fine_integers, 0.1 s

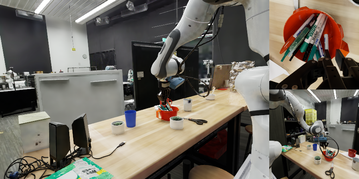R 539 -187 131, 17 -19 -97, -10 97 -21, 18. Camera -23 545 351, 76 -64 -13, -65 -76 -5
53938,-18683,13142,-1826,29609,-3016,1763

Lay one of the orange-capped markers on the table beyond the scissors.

54105,-18897,11550,-1964,29572,-2804,1812
